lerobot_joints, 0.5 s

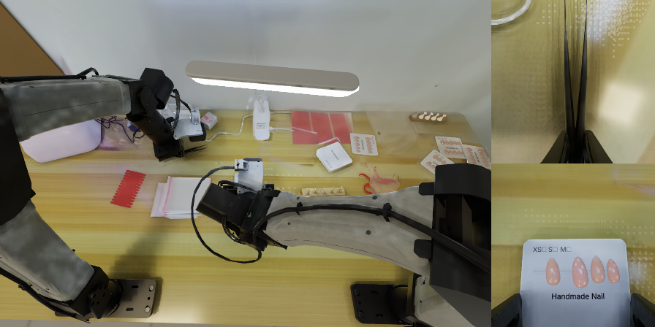R joints 67 112 62 -19 37 58, 248 13 24, 67 2 -75, 4 -100 0, 72. L joints -12 111 73 -46 8 57, 356 209 29, 7 -16 -98, -94 -34 -1, 12. Camera 41 12 558, 47 2 -88, 2 -100 -1
{"right_j1.pos": 67.0, "right_j2.pos": 112.3, "right_j3.pos": 61.5, "right_j4.pos": -18.8, "right_j5.pos": 37.0, "right_j6.pos": 57.9, "right_grip.pos": 73, "left_j1.pos": -12.1, "left_j2.pos": 111.1, "left_j3.pos": 72.6, "left_j4.pos": -45.6, "left_j5.pos": 8.2, "left_j6.pos": 57.5, "left_grip.pos": 12}

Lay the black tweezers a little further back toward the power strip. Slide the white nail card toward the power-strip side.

{"right_j1.pos": 66.8, "right_j2.pos": 112.3, "right_j3.pos": 60.2, "right_j4.pos": -17.8, "right_j5.pos": 35.0, "right_j6.pos": 57.7, "right_grip.pos": 70, "left_j1.pos": -12.0, "left_j2.pos": 113.2, "left_j3.pos": 71.8, "left_j4.pos": -44.2, "left_j5.pos": 8.5, "left_j6.pos": 57.5, "left_grip.pos": 9}
